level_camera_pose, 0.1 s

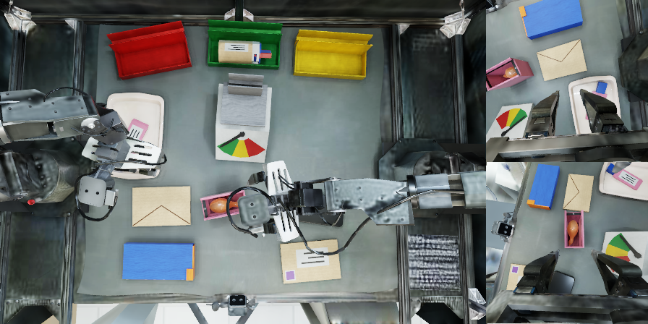R 34 594 -45, -56 82 -11, -19 1 98, 65. L -216 609 24, 3 93 -38, -98 10 17, 44. Camera 705, 2 100 7, 100 -2 0
R509648239444582489481501598065 L446652256503593462402510517044

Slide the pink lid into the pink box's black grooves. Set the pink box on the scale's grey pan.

R508648239444582488481500598066 L440654258501596472404508526039
